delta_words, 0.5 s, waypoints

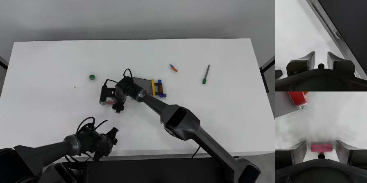R -120 940 325, -24 97 1, -8 -1 -100, 58. L -127 849 101, 16 99 3, -54 11 -83, 25. Camera 954, -2 93 38, 100 2 0

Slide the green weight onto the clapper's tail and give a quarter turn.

R left 3 away 1 ccw 1 close 58 L right 0 open 1
